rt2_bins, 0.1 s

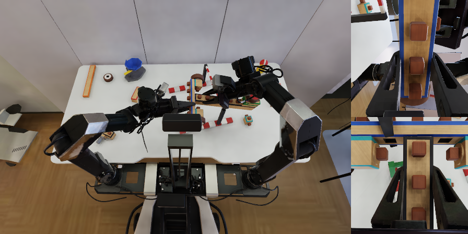R 243 -92 239, 7 83 -56, 99 -1 11, 31. L 211 -34 234, 25 -95 -18, -11 -21 97, 31. Camera -173 1 859, 47 3 -88, 3 -100 -2

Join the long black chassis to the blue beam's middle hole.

0 128 129 128 128 128 129 255 127 127 127 128 128 128 255
